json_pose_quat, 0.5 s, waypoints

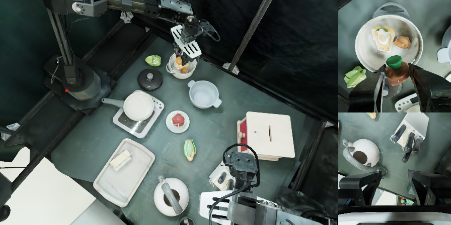R -93 -177 226, 1 -1 -100, 42 -91 1, 47. L 298 180 99, -1 0 -100, -45 -89 0, 31. Camera -115 -31 730, 29 19 -94, 55 -83 0
{"right": {"position": [-0.093, -0.177, 0.226], "rotation": [0.004, 0.977, 0.215, 0.002], "gripper": 0.047}, "left": {"position": [0.298, 0.180, 0.099], "rotation": [0.001, 0.973, -0.232, -0.005], "gripper": 0.031}}

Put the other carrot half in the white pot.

{"right": {"gripper": 0.046}, "left": {"position": [0.291, 0.187, 0.059], "rotation": [0.005, 0.996, -0.091, 0.004], "gripper": 0.000}}
